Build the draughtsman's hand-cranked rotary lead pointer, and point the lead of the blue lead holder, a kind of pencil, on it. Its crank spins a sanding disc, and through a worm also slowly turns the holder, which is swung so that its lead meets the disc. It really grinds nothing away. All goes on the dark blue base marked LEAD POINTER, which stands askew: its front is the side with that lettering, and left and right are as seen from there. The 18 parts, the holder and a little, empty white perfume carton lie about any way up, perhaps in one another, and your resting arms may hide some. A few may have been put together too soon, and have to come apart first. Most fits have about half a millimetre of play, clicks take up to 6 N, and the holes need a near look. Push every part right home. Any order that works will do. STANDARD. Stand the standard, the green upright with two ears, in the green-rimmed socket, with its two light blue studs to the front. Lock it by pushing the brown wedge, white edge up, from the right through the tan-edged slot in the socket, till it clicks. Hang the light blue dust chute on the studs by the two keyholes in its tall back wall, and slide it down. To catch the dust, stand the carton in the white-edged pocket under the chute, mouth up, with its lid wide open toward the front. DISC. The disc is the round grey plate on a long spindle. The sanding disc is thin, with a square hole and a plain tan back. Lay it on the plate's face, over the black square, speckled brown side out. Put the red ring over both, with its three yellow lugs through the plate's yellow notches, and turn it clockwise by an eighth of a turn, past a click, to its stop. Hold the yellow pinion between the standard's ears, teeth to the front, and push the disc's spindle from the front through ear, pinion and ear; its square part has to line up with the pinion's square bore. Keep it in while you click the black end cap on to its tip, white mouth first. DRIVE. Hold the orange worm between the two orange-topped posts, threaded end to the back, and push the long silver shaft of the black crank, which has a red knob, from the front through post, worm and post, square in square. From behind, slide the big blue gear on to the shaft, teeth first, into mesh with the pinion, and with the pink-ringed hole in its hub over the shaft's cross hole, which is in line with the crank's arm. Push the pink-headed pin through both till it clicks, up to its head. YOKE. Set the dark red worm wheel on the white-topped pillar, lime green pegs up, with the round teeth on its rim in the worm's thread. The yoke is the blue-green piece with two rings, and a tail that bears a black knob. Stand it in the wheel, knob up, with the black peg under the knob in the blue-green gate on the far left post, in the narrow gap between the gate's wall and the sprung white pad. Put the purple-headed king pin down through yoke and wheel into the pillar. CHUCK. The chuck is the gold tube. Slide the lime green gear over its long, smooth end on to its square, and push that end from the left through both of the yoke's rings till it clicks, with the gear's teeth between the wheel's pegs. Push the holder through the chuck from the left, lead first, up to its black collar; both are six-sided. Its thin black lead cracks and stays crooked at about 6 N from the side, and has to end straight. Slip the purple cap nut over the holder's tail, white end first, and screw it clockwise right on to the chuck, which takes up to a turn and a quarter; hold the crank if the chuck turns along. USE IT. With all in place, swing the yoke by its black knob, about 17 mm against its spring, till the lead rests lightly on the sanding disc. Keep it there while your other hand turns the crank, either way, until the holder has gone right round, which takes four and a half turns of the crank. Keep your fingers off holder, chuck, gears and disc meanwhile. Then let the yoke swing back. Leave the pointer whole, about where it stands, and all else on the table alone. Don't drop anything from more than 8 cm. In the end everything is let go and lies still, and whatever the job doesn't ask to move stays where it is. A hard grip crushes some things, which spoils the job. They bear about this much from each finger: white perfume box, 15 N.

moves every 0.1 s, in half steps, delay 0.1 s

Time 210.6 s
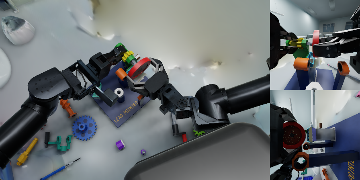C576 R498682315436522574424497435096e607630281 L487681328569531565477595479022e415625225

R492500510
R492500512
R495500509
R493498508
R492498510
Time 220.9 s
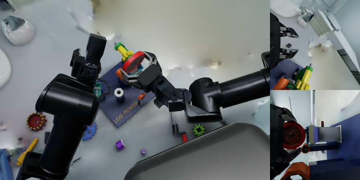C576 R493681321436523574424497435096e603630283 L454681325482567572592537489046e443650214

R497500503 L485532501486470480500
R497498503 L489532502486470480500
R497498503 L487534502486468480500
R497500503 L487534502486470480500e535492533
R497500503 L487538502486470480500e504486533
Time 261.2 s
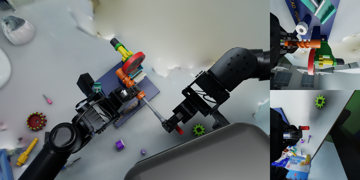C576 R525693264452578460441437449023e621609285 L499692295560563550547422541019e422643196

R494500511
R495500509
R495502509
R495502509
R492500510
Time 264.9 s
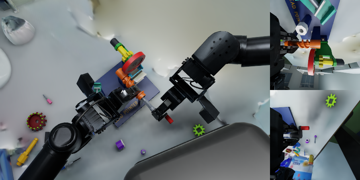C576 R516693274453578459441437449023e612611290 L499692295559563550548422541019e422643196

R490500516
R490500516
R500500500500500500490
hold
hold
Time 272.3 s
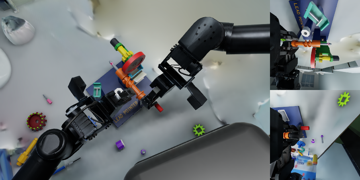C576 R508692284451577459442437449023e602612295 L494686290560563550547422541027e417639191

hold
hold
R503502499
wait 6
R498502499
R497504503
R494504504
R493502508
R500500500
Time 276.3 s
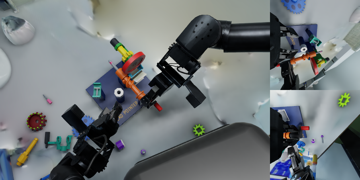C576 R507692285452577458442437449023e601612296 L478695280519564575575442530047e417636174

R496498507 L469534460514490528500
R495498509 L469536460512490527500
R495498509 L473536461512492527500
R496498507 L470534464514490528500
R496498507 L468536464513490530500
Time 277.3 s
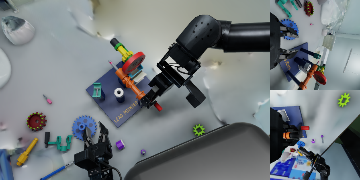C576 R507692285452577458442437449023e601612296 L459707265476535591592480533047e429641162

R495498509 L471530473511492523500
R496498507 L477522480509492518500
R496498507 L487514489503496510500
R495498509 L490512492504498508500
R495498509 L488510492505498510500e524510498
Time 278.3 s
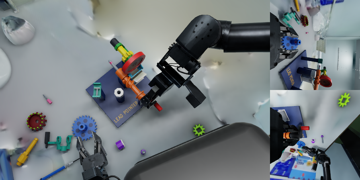C576 R507692285452577458442437449023e601612296 L451713258462515591592498538047e441648162

R496498507 L493506496504498506500
R495498509 L496506499
R495498509 L499504502
R496498507
R496498507
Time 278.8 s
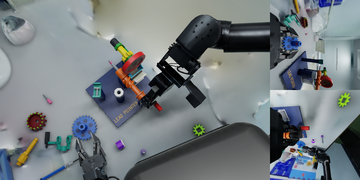C576 R507692285452577458442437449023e601612296 L450714257461512591592500539047e443649163

R495498509
R495498509
R496498507
R496498507
R495498509
R495498509 L499500504
R496498507 L497502509
R496498507 L496502511
R495498509 L496502511
R495498509 L497500508
R496500507 L497500508
R496500507 L497500509498500499500
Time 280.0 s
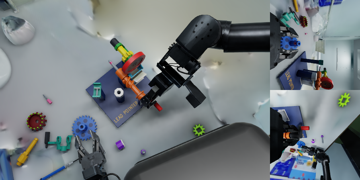C576 R507692285452577458442437449023e601612296 L449714259461512591592500540047e443649165

R496498507 L496500511
R496498507 L496500511
R496500507 L496500507
R496500507 L496502507
R496498507 L495502509
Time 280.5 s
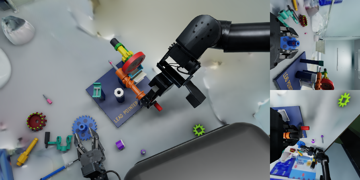C576 R507692285452577458442437449023e601612296 L448715262461513591592500540047e443650166

R496498507 L494502511
R496500507 L496502511
R496500507 L497502509
R496498507 L497500509
R496498507 L495502509
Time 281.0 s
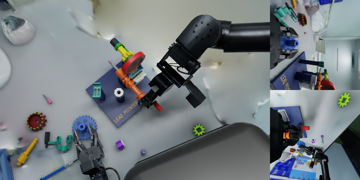C576 R507692285452577458442437449023e601612296 L447715264461513591592500540047e443650167

R496498507 L496502511
R496500507 L496502511
R496500507 L496500511
R496498507 L496500505
R496498507
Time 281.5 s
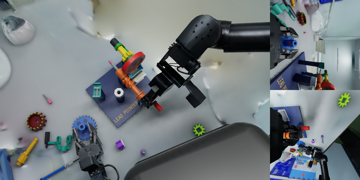C576 R507692285452577458442437449023e601612296 L446715266461513591592500540047e442651168

R496500507
R496498507
R496498507
R496500507
R496498507
R496498507
R496498507 L500500500500502500460
R496498507 L500500500500502500460
R496500507 L500500500500500500470
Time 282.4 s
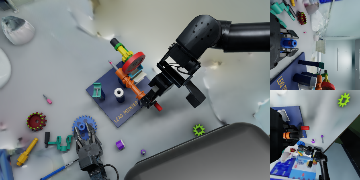C576 R507692285452577458442437449023e601612296 L446715266461513591592500539026e442650168

R496500507 L502500501500500500480
R496498507 L500500500500500500480
R496498507 L502500501501500498480
R496498507
R496498507
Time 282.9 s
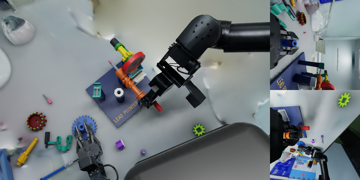C576 R507692285452577458442437449023e601612296 L445715266461513591592499539026e441650168

R496500507
R496500507
R496498507
R496498507
R496498507
R496498507
R496500507 L499478502
R496500507 L497456503
R496498507 L476452515493506485490
R496498507 L457462526484510473490
R496498507 L450462534484512471490
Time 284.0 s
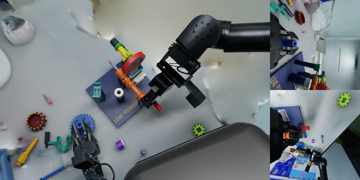C576 R507692285452577458442437449023e601612296 L442709269466524591593492537026e432644165

R496498507 L455466538484510471490
R496500507 L459468541484510471490
R496500507 L464468545484512471490
R496498507 L472468550486512474490
R496498507 L478466554486510474490
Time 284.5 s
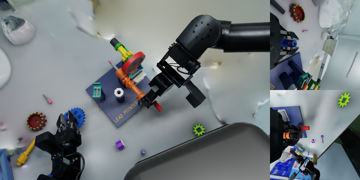C576 R507692285452577458442437449023e601612296 L433705277483545588591473532026e415631167

R496498507 L487468557484510471490
R496498507 L490466560486512472490
R496498507 L497464564486512472490
R496498507 L499466565486510474490
R496498507 L502466568486510474490
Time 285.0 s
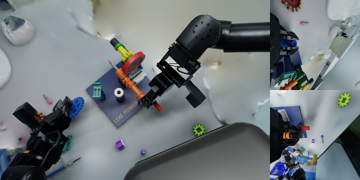C576 R507692285452577458442437449023e601612296 L433700291509563577582451530026e407625177

R496498507 L508468570486508472490
R496500507 L515466575486508472490
R496498507 L518468576486510472490
R496498507 L507476553495504484490
R496498507 L513480549494504485490
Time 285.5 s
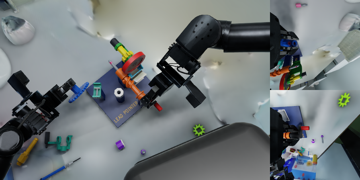C576 R507692285452577458442437449023e601612296 L438696304530568568571437531026e407627191

R496498507 L531486551486508478490
R496500507 L524480553491506482490
R496500507 L524480553493504485490
R496498507 L535486552487506481490
R496498507 L540482556489506482490
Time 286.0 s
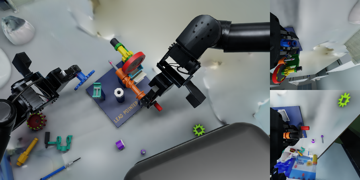C576 R507692285452577458442437449023e601612296 L446693315545568558562429535026e411629207

R496498507 L538482557489506482490
R496498507 L543486555489506482490
R496500507 L541486554491506482490
R496500507 L526488536493504489490
R496498507 L520498528496502494490
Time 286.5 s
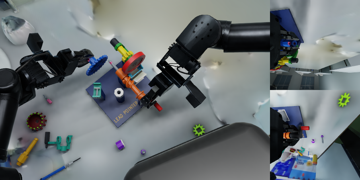C576 R507692285452577458442437449023e601612296 L457690329560564549551423539026e420628228

R496498507 L522508522498500495490
R496500507 L526510517498502495490
R496498507 L519508513
R496498507 L514504513498500499490
R496498507 L513502511499500497490
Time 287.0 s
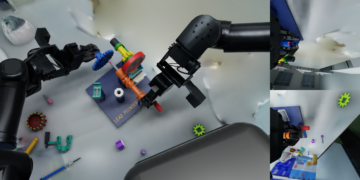C576 R507692285452577458442437449023e601612296 L462692332562563547549422540026e425627235

R496498507 L509502510
R496500507 L506504506
R496498507 L509502505498502499490
R496498507 L509502505
R496498507 L508500509499500497490
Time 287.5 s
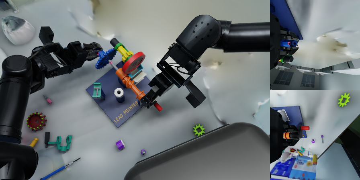C576 R507692285452577458442437449023e601612296 L464693334563563546548422540026e428626239

R496498507 L505500504
R496498507
R496498507
R496500507
R496500507
R496498507
R496498507
R496498507
R496498507 L501500496498502499490
R496498507 L503500492498504499490
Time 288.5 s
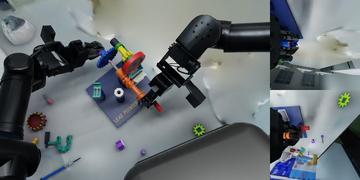C576 R507692285452577458442437449023e601612296 L466693335564562545547422541026e430625241

R496498507 L506500494498504499490
R496500507 L509502492
R496500507 L508502496498502499490
R496498507 L508502494499504497490e506494508
R496498507 L508500494
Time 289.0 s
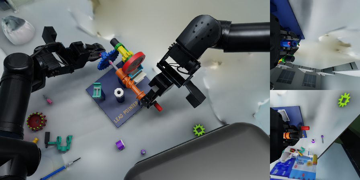C576 R507692285452577458442437449023e601612296 L467693333566562542547422541026e430625241

R496498507 L508502496498502499490
R496498507 L506502494498502499490
R496498507 L509502492498504499490
R496500507 L508502494
R496500507 L506502494
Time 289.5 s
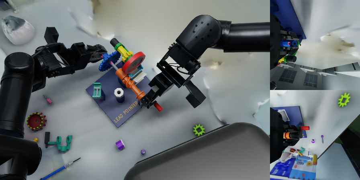C576 R507692285452577458442437449023e601612296 L469693332567562540548422541026e430624241

R496498507 L506500494
R496498507 L507502492
R496498507 L506500496
R496498507 L506500494
R496498507 L507500492
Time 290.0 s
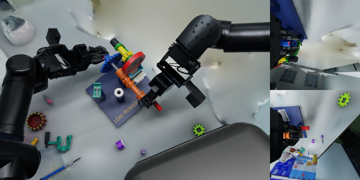C576 R507692285452577458442437449023e601612296 L470693330567562540548422541026e429626239

R496500507 L507502492
R496500507 L504502495
R496498507 L506500496
R496498507 L507500492
R496498507 L510502491
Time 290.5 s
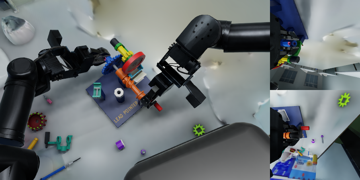C576 R507692285452577458442437449023e601612296 L471693328567562540548422541026e428628236

R496498507 L506502496
R496498507 L506502496
R496500507 L507500492
R496500507 L510502489
R496498507 L506502494
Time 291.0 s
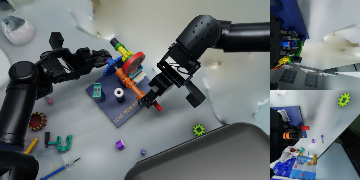C576 R507692285452577458442437449023e601612296 L473693326567562540548422541026e427630234

R496498507 L506502496
R496498507 L507500492
R496498507 L510500491
R496498507 L506502494
R496498507 L506502496
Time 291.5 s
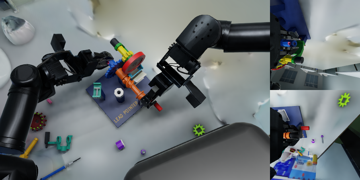C576 R507692285452577458442437449023e601612296 L474693325567562540548422541026e426632231

R496498507 L507500492
R496498507 L510502489
R496500507 L506502494
R496498507 L506502496
R496498507 L506502496498502499490
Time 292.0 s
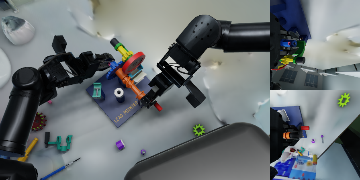C576 R507692285452577458442437449023e601612296 L476693323567562540548422541026e426632229

R496498507 L506502496
R496498507 L506502496
R496498507 L506502496
R496498507 L506502496
R496498507 L506502496
R496498507 L506502496
R496498507 L506502496
R496498507 L506502496
R496498507 L503500499500500500514
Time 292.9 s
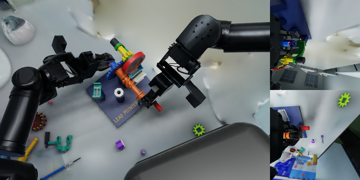C576 R507692285452577458442437449023e601612296 L475693323567562540548422541026e426632229

R496498507 L500500500500500500509
R496498507 L500500500500500500507
R496498507 L497502503
R496498507 L485490495
R496500507 L474478489
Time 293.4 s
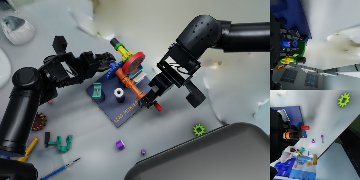C576 R507692285452577458442437449023e601612296 L476693323568562539548422541034e426632229

R496498507 L465474486
R496498507 L465474486
R496498507 L478486490
R496498507 L490496499
R496498507
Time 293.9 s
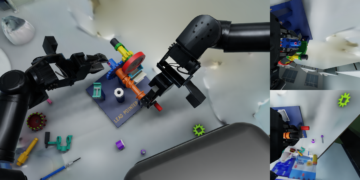C576 R507692285452577458442437449023e601612296 L470688320568562539548422541034e421631225

R496498507 L497500503
R496498507 L497500503
R496498507 L497500503
R496498507 L497500503
R496498507
R496498507
R496498507
R496498507 L495504496502498507500
R496498507 L490506492504494514500
R496498507 L477516480505490523500
R496498507 L464524469507488530500
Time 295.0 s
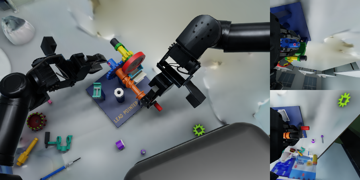C576 R507692285452577458442437449023e601612296 L468689320561567543552425541034e420632220

R496498507 L456528462506486532500
R496500507 L454530461506486532500
R496498507 L455534459506486532500
R496498507 L453534457506486532500
R496498507 L453534457506486532500
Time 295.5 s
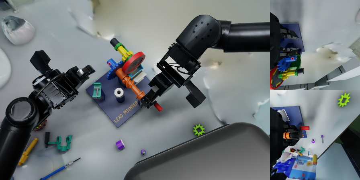C576 R507692285452577458442437449023e601612296 L454696312531578555567441545034e415634204

R496498507 L452534456505486534500
R496498507 L453536457504488531500
R496498507 L456538455504488531500
R496498507 L452538456504486531500e511514455
R496498507 L456538455504486531500e517516457
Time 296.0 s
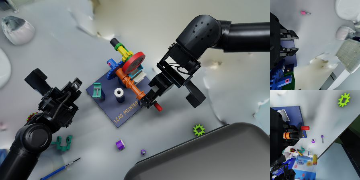C576 R507692285452577458442437449023e601612296 L439704303498578562576461552034e414636192

R496498507 L453538457506484532500
R496498507 L457538458504486531500
R496500507 L460542457502486530500
R496498507 L460538461503488528500
R496498507 L481528470501494515500
